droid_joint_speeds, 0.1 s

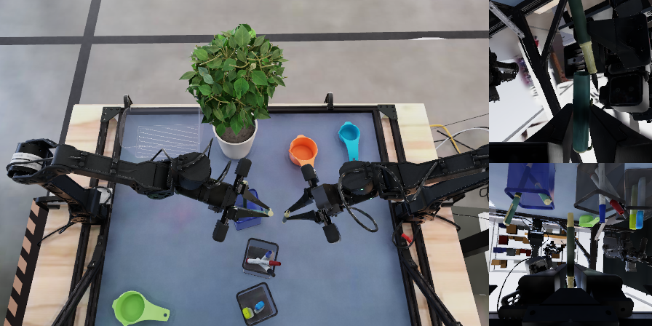R joints 5 65 39 4 -8 -7, -61 -87 225, -23 89 -38, -96 -28 -6, 11. L joints -3 89 58 19 14 -157, -69 -22 284, -30 -94 -17, 88 -34 34, 11. Camera -295 29 1035, 41 -1 -91, -1 -100 1

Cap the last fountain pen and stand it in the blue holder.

[0.00, 0.00, 0.00, 0.00, 0.00, -0.01, 1.00, 0.08, 0.21, 0.08, 0.58, 0.06, -0.75, 1.00]
